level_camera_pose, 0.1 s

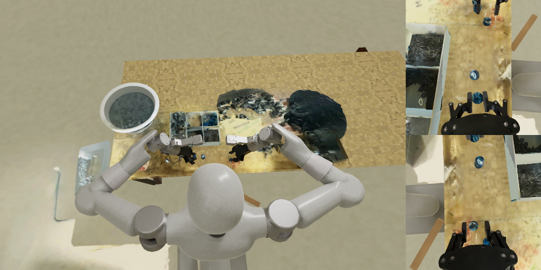R 141 1108 457, -57 82 -2, -5 -1 100, 33. L -56 1109 456, 56 82 10, 18 -1 -98, 20. Camera 1158, -1 89 46, 100 1 0
R535777364443582498495499600033 L486777364556582510518499402020

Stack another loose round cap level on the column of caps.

R536777364443582497495500600033 L487777365556582510518500402010
